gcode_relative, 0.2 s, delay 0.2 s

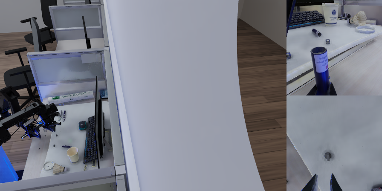R 436 -25 116, 14 8 -99, 93 -35 10, 16. L 327 -16 71, 71 -70 -6, -70 -71 1, 12. Camera 874 -1278 1305, 13 79 -60, 99 -16 0

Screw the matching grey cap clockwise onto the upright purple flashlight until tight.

T1 G91 G1 X3.7 Y-0.4 Z-5.2 A0.0 B-0.4 C1.5 S15.2
T2 G91 G1 X0.0 Y0.0 Z0.0 A0.0 B0.0 C0.0 S0.0
